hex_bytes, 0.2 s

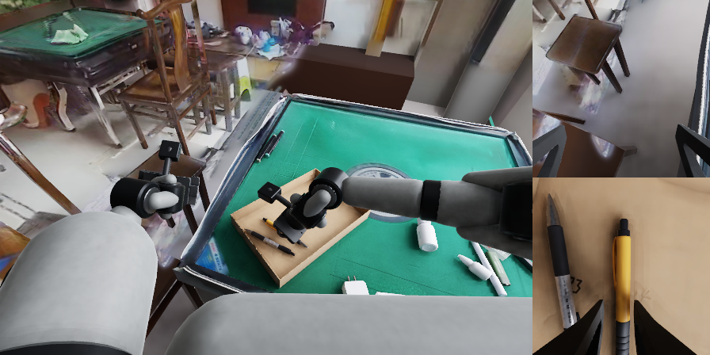R 39 583 378, -30 92 24, 62 0 78, 24. L -245 501 465, -13 66 74, 98 20 -1, 89. Base. Camera 605, -1 72 70, 100 1 0

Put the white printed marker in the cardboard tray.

8067F1800809806804BA380080080080080080001F800800800
